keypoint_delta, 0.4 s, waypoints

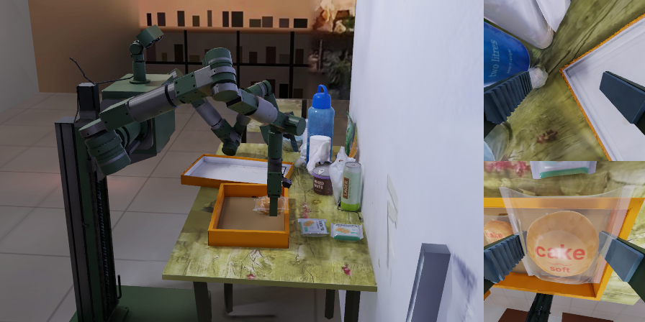R 98 736 1616, 0 99 10, -5 10 -99, 84. L 184 755 2158, 32 94 -7, -72 20 -66, 86. Camera 835, 0 34 94, 100 0 0

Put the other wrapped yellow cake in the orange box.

R406501642499502494499500503 L500500500500500500500500500
